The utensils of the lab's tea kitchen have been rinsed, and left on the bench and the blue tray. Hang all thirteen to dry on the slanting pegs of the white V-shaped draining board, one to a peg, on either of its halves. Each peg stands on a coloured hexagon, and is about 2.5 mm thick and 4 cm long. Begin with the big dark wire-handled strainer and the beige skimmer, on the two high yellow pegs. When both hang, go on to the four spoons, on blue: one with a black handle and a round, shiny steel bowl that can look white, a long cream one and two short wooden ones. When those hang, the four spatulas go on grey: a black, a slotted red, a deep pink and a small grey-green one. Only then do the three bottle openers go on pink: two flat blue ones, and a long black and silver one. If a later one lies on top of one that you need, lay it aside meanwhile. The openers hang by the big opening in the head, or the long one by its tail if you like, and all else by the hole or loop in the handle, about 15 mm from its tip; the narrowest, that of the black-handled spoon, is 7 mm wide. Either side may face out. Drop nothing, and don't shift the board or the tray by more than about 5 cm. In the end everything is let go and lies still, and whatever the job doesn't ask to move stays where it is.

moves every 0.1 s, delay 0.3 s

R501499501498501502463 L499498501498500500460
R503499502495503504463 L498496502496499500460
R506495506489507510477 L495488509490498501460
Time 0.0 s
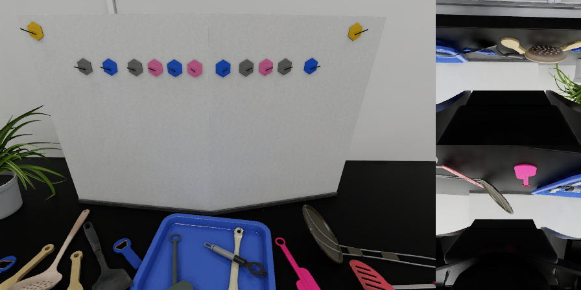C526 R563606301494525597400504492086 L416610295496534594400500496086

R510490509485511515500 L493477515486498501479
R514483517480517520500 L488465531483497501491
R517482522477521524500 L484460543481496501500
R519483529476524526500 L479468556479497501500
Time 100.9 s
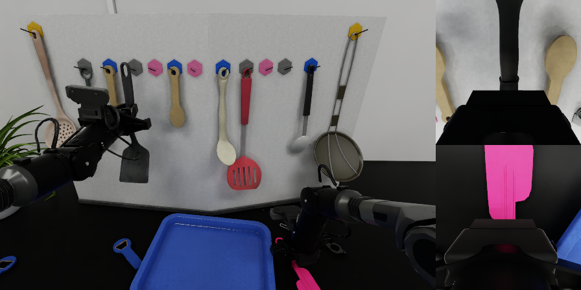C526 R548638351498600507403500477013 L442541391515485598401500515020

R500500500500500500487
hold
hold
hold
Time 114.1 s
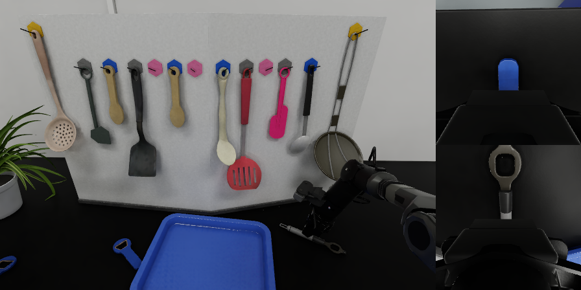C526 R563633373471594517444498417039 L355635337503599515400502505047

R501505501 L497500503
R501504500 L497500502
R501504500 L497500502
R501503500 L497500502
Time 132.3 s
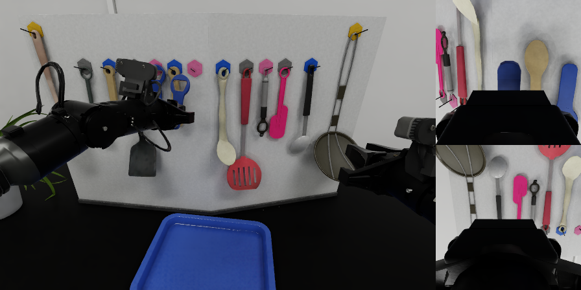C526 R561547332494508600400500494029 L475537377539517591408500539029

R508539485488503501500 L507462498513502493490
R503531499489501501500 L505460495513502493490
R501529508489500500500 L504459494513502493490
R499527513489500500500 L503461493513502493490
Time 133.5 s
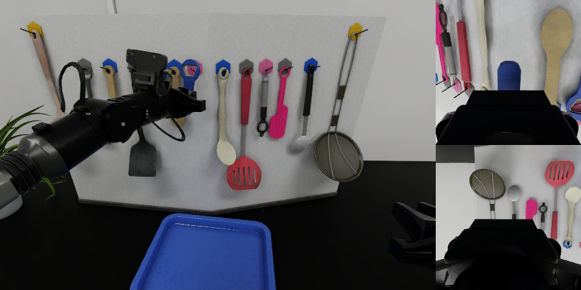C526 R567560317501519598400499502029 L480529380542504591409500542029

L500503501
L500503501
L500503501
L500503501
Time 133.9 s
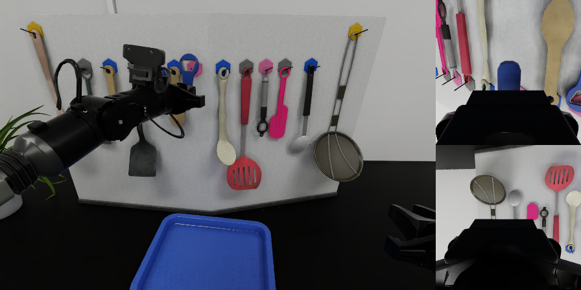C526 R567561317502520598400498502029 L480528380542503591409500542029

L500503501
L500503501
L500502501
L500502500
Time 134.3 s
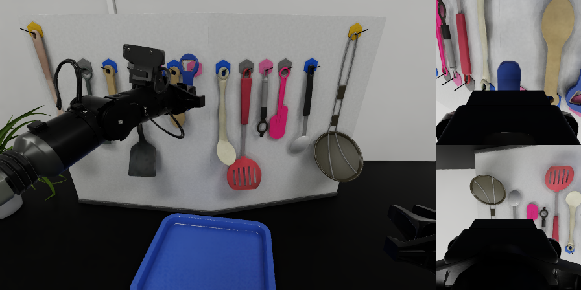C526 R567561317502520598400498502029 L480528380542503591409500542029

L499503505
L498504510500499500490
L498505513
L500506515
L499505515
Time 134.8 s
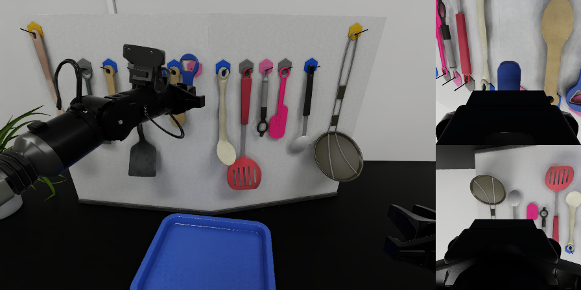C526 R567561317502520598400498502029 L480528380542503591409500542029

L499503514500499499490
L499501513
L499501512501499498490
L498502512
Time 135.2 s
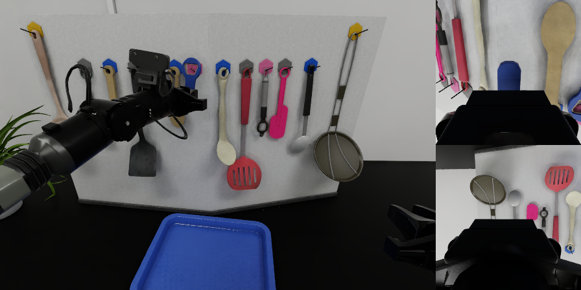C526 R567561317502520598400498502029 L481530385542503591409499542029

L498502512
L498501513
L498501514501498499490
L498503511
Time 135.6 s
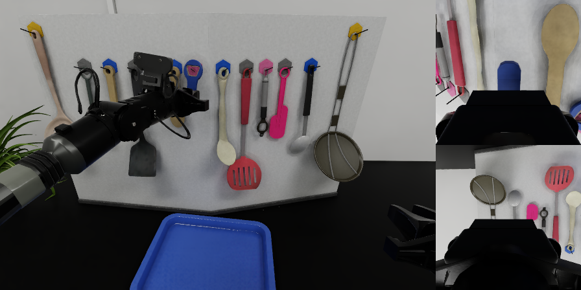C526 R567561317502520598400498502029 L481532388541503591409499541029

L498506509499499499490
L498504505
L497499503
L497498502
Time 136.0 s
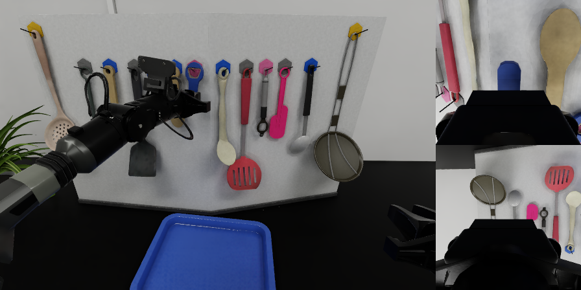C526 R567561317502520598400498502029 L482534391540504592408499540029

L497499502
L497499502
L497499502
L497498501
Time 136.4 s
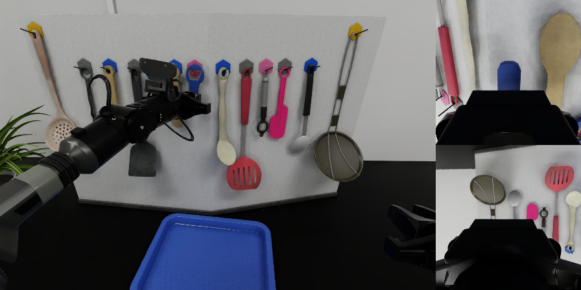C526 R567561317502520598400498502029 L482534391540503592408499540029

L498499501
hold
hold
hold
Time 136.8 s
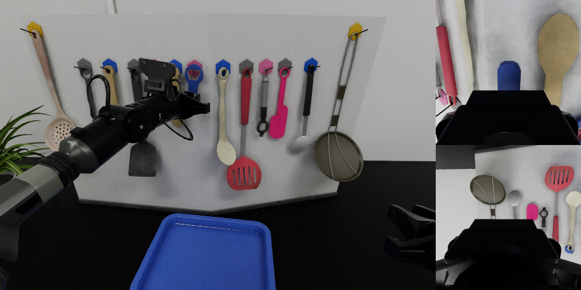C526 R567561317502520598400498502029 L481534392540503592408500540029

hold
L500499499500500500514
L500499499500500500509
L500499499500500500507
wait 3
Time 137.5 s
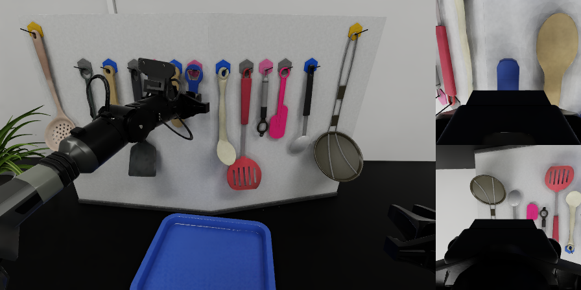C526 R567561317502520598400498502029 L481534392540503592408500540038

L499501496
L497502493
L494503486
L492500479
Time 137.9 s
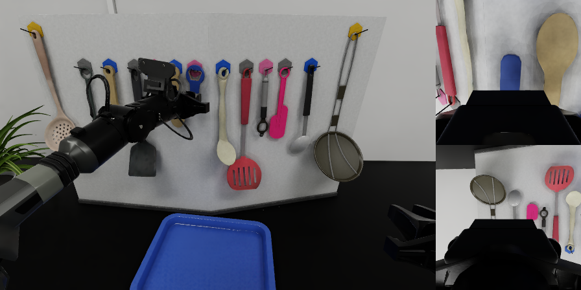C526 R567561317502520598400498502029 L481535392540504592408500540038

L484500469500500500500
L478500461500499500500
L465505454498497501500
L455510450497495501500
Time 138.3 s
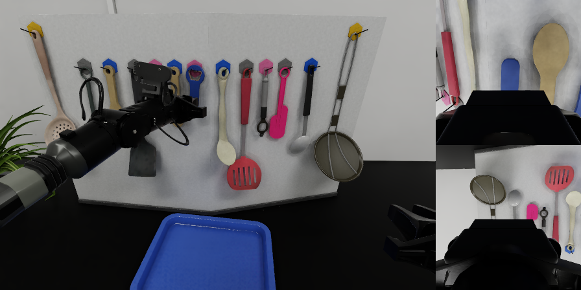C526 R567561317502520598400498502029 L478536386540505592408500540038

L448517449495493502500
L445522450494492502500
L445527451493491502500
L446531452492490503500
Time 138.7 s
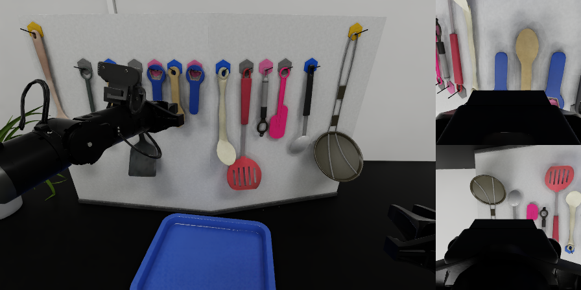C526 R567561317502520598400498502029 L464536368536508593407500536038

L448537451491490503500
L450542451490490503500
L452546451490489502500
L454548451489489502500
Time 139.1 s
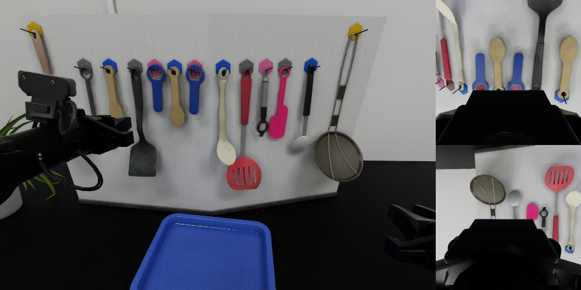C526 R567561317502520598400498502029 L445538349525510596403500526038

L458549452490488501500
L460550452490487501500
L467547459492488500500
L471544466492489500500
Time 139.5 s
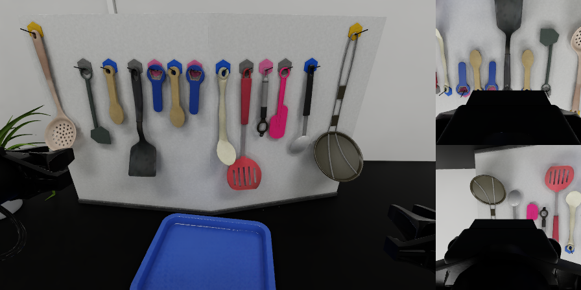C526 R567561317502520598400498502029 L428545328512513598401500513038

L480537481492492500500
L486532491492494501500
L493527503491498500500
L497525510491499500500
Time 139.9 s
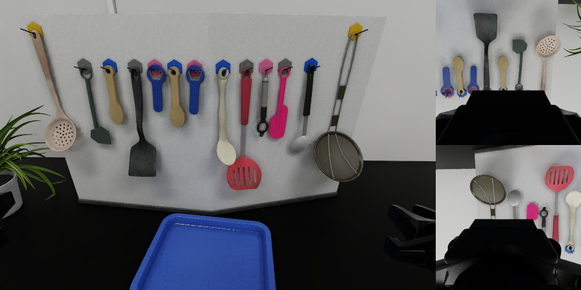C526 R567561317502520598400498502029 L417552311499511599400501499038

L499525514490500500500
L499525515490500500500
L499524516490500499500
L500524516490500499500
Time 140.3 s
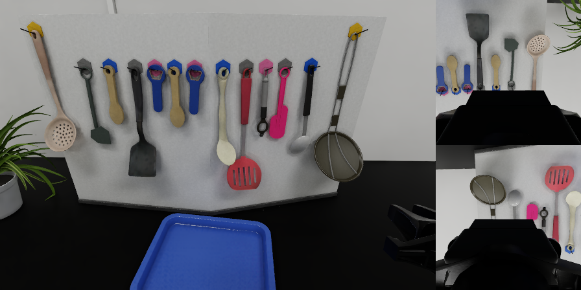C526 R567561317502520598400498502029 L416552308497509600400500497038

L500522515491500500500
L499517511493500500500
L499510506496500500500
L500504503
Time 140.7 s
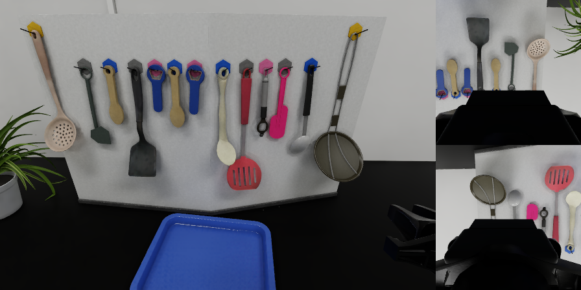C526 R567561317502520598400498502029 L415556310497514599400501497038

hold
hold
hold
hold
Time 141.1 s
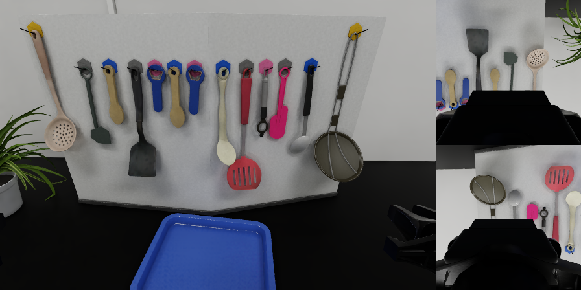C526 R567561317502520598400498502029 L415558311497518598400500497038

hold
hold
hold
hold
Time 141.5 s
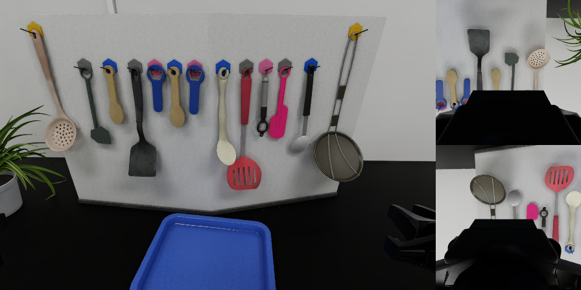C526 R567561317502520598400498502029 L416558311497518598400500497038

hold
hold
hold
hold
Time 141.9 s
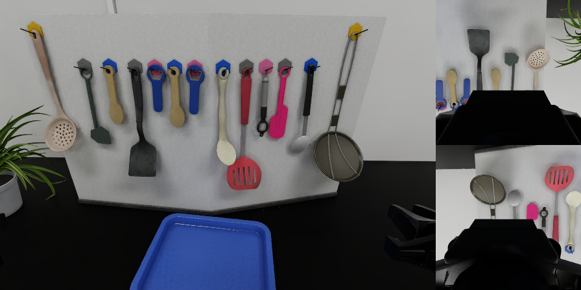C526 R567561317502520598400498502029 L416558311497518598400501497038

hold
hold
hold
hold
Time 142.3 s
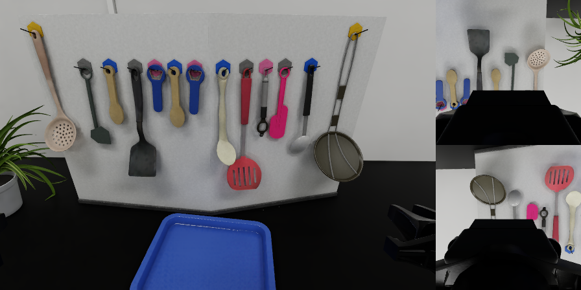C526 R567561317502520598400498502029 L416558311497518598400500497038

hold
hold
hold
hold
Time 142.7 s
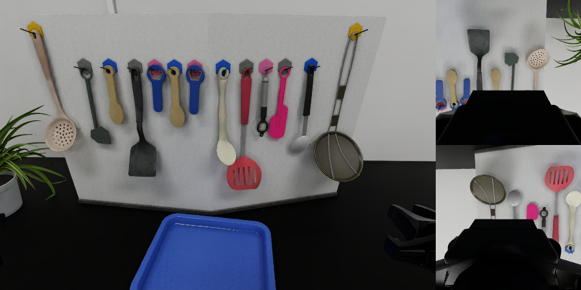C526 R567561317502520598400498502029 L416558311497518598400500497038

done
